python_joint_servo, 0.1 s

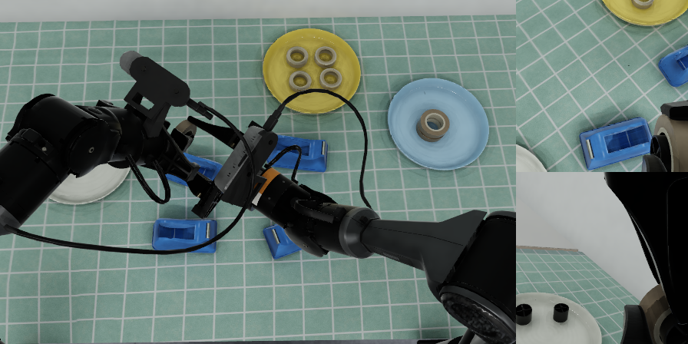R joints 51 101 -44 -1 -51 -22, 292 71 205, 61 80 -1, 76 -57 32, 50. L joints -33 77 -69 -5 50 7, 289 87 231, 44 -33 -84, -61 -79 -1, 31. Camera -1 0 858, 35 -3 -93, -3 -100 3
right.servo_j([0.893, 1.771, -0.764, -0.011, -0.888, -0.384])
right.gripper.move(0.050)
left.servo_j([-0.568, 1.347, -1.201, -0.096, 0.879, 0.129])
left.gripper.move(0.031)

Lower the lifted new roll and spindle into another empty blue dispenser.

right.gripper.move(0.044)
left.servo_j([-0.569, 1.347, -1.199, -0.095, 0.876, 0.125])
left.gripper.move(0.016)
